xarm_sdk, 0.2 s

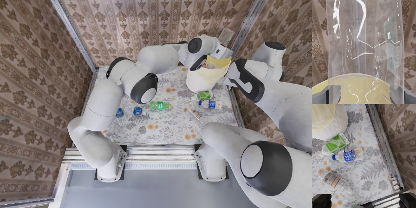R 272 -431 309, -2 -1 -100, -34 -94 2, 78. L 547 -362 380, 55 -70 -45, -79 -62 0, 59. Camera -169 6 952, 49 2 -87, 0 -100 -3
right.set_servo_cartesian([272.3, -431.2, 309.2, 178.9, 1.0, -19.9])
right.set_gripper_position(850)
left.set_servo_cartesian([546.8, -362.3, 380.4, 180.0, -63.3, -52.0])
left.set_gripper_position(640)

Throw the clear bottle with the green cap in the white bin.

right.set_servo_cartesian([272.3, -431.3, 309.2, 178.9, 1.0, -20.0])
left.set_servo_cartesian([549.1, -374.6, 351.6, 179.3, -66.8, -50.4])
left.set_gripper_position(588)
